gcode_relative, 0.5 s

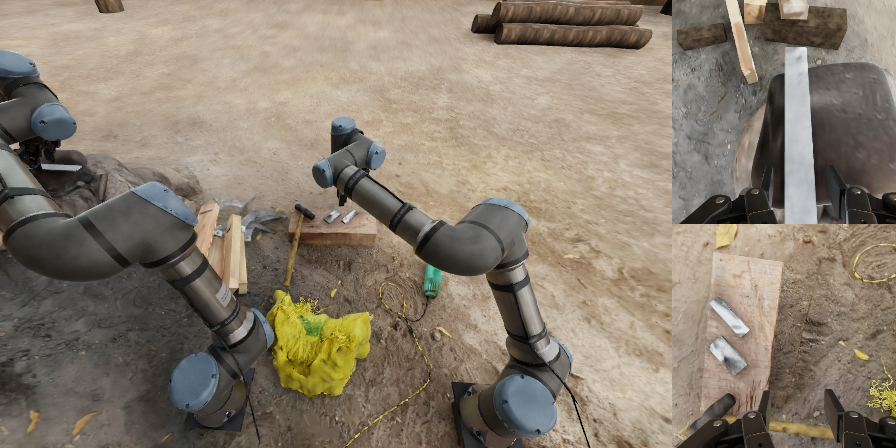R 640 69 367, 0 -1 -100, -99 -17 0, 48. L 482 944 601, 1 49 -87, 100 -2 0, 46. Camera -123 54 1096, 66 3 -75, 6 -100 2

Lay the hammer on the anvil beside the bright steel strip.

T2 G91 G1 X1.0 Y-3.5 Z25.0 A0.1 B-0.1 C0.0 S46.0
